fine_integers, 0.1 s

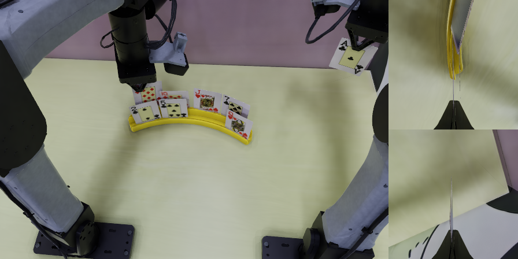R 360 -282 221, 5 -12 -99, 90 -43 10, 1. L 297 140 146, -6 10 -99, -95 -30 2, 1. Camera -39 -24 611, 46 7 -89, 8 -100 -4
36028,-28158,22068,25585,15962,-301,66,29706,13997,14569,-24944,18229,1624,54

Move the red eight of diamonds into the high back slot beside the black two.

36024,-28136,22066,25604,15952,-295,0,29475,14232,14386,-24866,17975,1748,0
